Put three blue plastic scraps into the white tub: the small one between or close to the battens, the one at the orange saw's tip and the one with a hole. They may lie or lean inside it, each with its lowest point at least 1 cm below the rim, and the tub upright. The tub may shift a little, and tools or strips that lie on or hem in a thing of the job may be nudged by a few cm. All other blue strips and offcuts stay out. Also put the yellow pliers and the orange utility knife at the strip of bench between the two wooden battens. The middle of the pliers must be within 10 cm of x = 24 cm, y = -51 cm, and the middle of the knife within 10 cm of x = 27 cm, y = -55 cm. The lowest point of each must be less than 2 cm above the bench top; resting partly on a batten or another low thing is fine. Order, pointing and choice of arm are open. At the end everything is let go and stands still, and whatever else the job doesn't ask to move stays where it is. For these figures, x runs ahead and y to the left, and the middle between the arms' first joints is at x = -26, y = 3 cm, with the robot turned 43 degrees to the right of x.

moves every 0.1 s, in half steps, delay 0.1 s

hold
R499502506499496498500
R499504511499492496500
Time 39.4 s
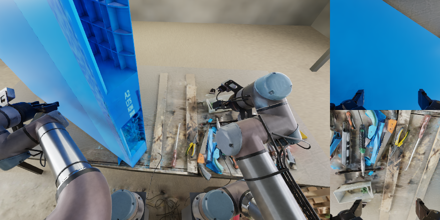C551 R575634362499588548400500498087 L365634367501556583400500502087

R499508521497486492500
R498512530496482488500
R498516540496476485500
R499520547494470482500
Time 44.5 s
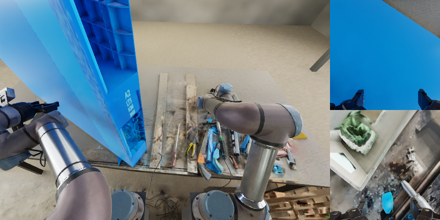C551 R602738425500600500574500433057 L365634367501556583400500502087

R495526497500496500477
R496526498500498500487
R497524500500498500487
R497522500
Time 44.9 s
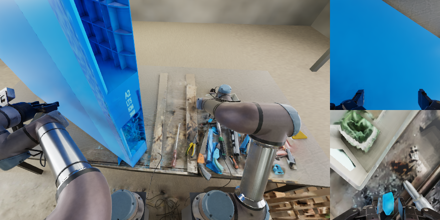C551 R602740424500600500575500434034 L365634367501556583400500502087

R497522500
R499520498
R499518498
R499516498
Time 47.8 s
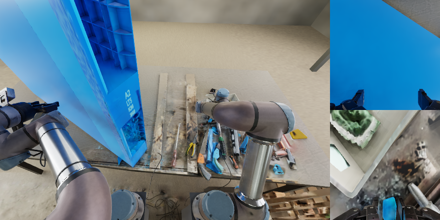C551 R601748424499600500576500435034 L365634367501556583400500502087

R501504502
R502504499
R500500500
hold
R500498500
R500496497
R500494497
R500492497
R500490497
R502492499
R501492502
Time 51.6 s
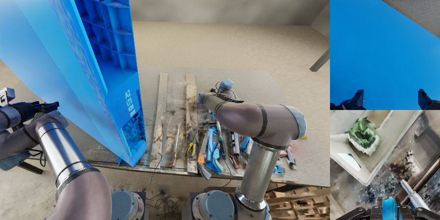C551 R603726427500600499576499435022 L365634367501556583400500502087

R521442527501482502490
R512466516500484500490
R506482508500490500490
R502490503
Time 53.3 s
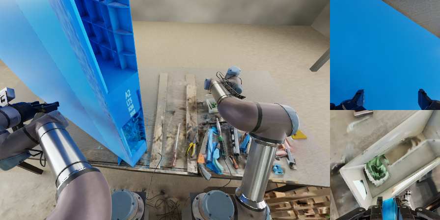C551 R618719449500600500595500470022 L365634367501556583400500502087

R594532601498434501490
R581532581498444501490
R561526559500456500490
R541520536500472500490
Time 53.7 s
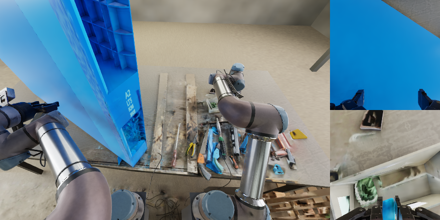C551 R629723460500600500600500496022 L365634367501556583400500502087

R524514522500484500490
R511510511500492500490
R505508503
R501506502
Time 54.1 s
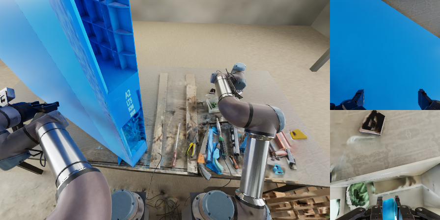C551 R631724463500600500600500503022 L365634367501556583400500502087

R500506500
R500506500
hold
hold
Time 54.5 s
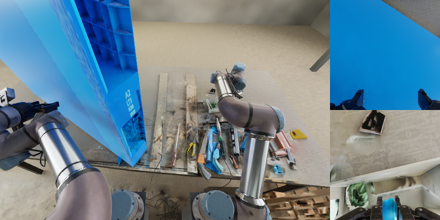C551 R632724463500600500600500503022 L365634367501556583400500502087

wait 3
R498542501
R498620501
R499660498
R499642498
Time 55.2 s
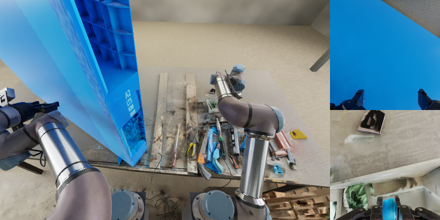C551 R632732463500600500600500503022 L365634367501556583400500502087

R499604498
R499560498
R499530498
R499514498
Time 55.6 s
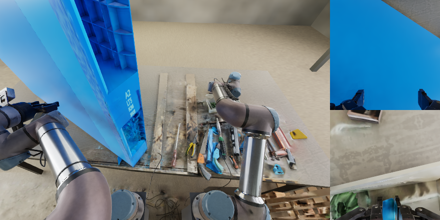C551 R632744463500600500600500503022 L365634367501556583400500502087

R499508498
hold
hold
hold
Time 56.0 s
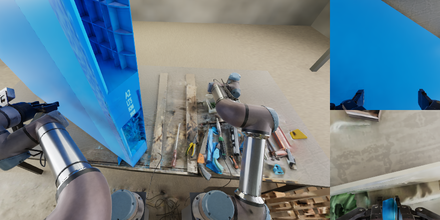C551 R632745463500600500600500503022 L365634367501556583400500502087

hold
R500496500500500500540
R500494500500500500540
R500488500500500500540
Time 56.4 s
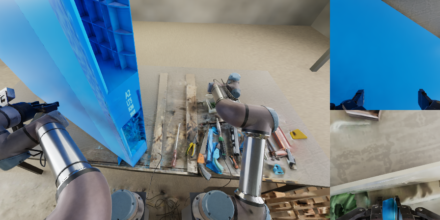C551 R632745463500600500600500503022 L365634367501556583400500502087

R500480500500500500540
R500454500500500500538
R500428503500500500523
R501404502501500502509
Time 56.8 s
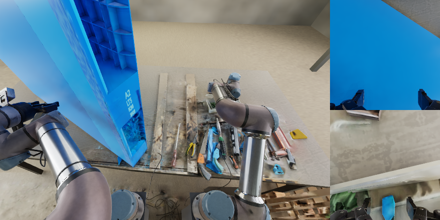C551 R631743463500600499600500503062 L365634367501556583400500502087

R503388500501500502508
R510388480
R520394461502498499500
R523416454
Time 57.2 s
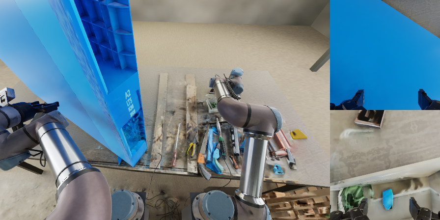C551 R632731462500600499600500503070 L365634367501556583400500502087

R521438456
R515460468
R511474479
R507484489
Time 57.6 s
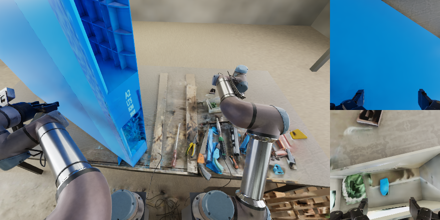C551 R634724457500600500600500504070 L365634367501556583400500502087

R506490495
R504492499
R504494499
R503494500
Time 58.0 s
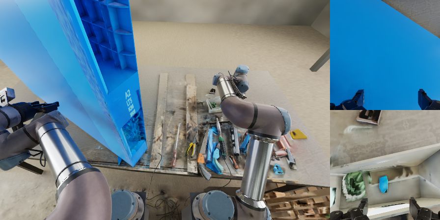C551 R634724456500600500600500504070 L365634367501556583400500502087

R502496499
hold
hold
hold
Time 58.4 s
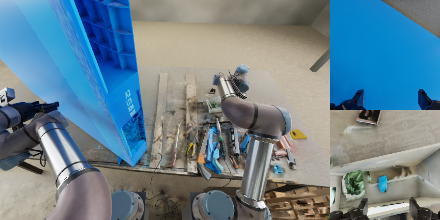C551 R635723456500600500600500504070 L365634367501556583400500502087

R513502490
R550504461
R603508414
R662512353
R713518285
R677514314
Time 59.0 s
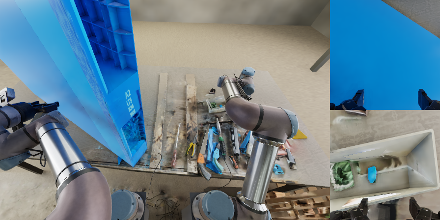C551 R648724444501600500600499504070 L365634367501556583400500502087

R696518261
R641514316
R658520257
R616516311
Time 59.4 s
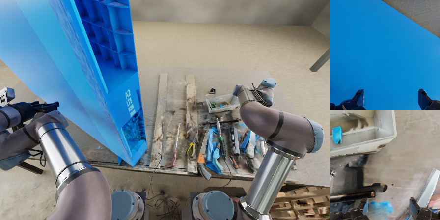C551 R670726419501600500600499504070 L365634367501556583400500502087

R631522243
R596516298
R601522233
R571518292
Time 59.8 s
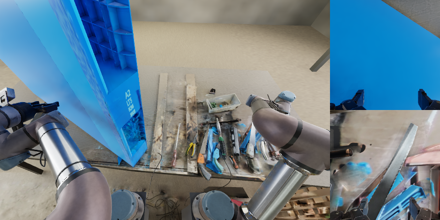C551 R685728392501600500600499504070 L365634367501556583400500502087

R570522235
R546518296
R540522248
R524524225
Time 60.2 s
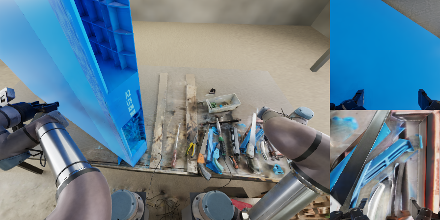C551 R693730364501600500600499504070 L365634367501556583400500502087

R515520275
R501520274
R492518301
R487516337
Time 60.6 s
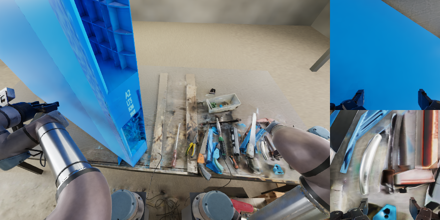C551 R695732335501600500600499504070 L365634367501556583400500502087

R488512387
R491508431
R496504465
R498502484
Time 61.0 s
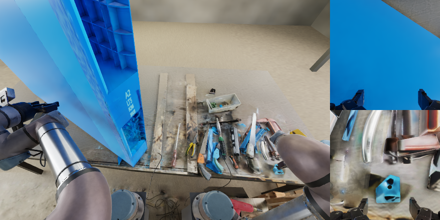C551 R693734321501600500600499504070 L365634367501556583400500502087

R498502494
hold
hold
hold
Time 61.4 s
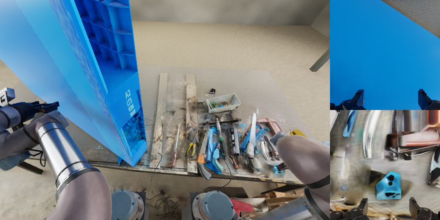C551 R693734321500600500600500504070 L365634367501556583400500502087

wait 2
R504530505500496500500
R506586508498494501500
R506616511498492501500
R503604508498492501500
R501576504
R500544503
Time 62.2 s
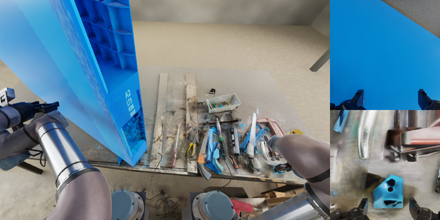C551 R694745322500600500600500507070 L365634367501556583400500502087

R498524501
R500512500
R500506500
hold
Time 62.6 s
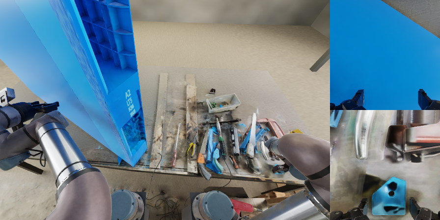C551 R694749322500600500600500508070 L365634367501556583400500502087

hold
hold
hold
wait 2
R501496502
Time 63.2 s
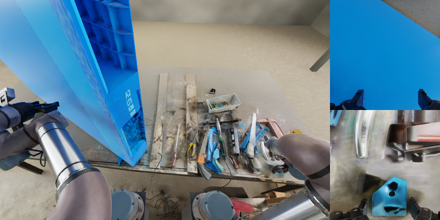C551 R694749321500600499600500508070 L365634367501556583400500502087

R501496502
hold
hold
hold
